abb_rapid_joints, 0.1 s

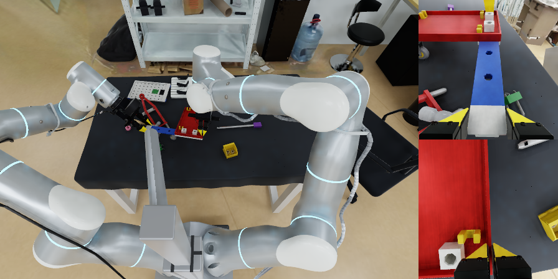R joints 56 -53 -23 103 -3 25 54, 478 -21 108, -28 4 -96, -17 -99 0, 3. L joints 34 -27 -18 107 14 27 97, 521 245 80, -27 -68 -68, -96 17 21, 36. Camera -115 -42 965, 55 -1 -84, 1 -100 2
T_ROB_R: MoveAbsJ [56.3,-53.1,-22.8,103.5,-2.9,25.0,53.8], vmax, fine, tool0;
T_ROB_R: g_MoveTo 2.9;
T_ROB_L: MoveAbsJ [34.3,-27.0,-17.7,107.2,14.2,27.1,96.7], vmax, fine, tool0;
T_ROB_L: g_MoveTo 35.9;

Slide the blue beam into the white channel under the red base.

T_ROB_R: MoveAbsJ [56.4,-53.1,-22.8,103.5,-2.9,25.1,53.8], vmax, fine, tool0;
T_ROB_R: g_MoveTo 0.0;
T_ROB_L: MoveAbsJ [32.8,-28.7,-18.0,107.7,15.2,27.9,95.2], vmax, fine, tool0;
T_ROB_L: g_MoveTo 0.0;
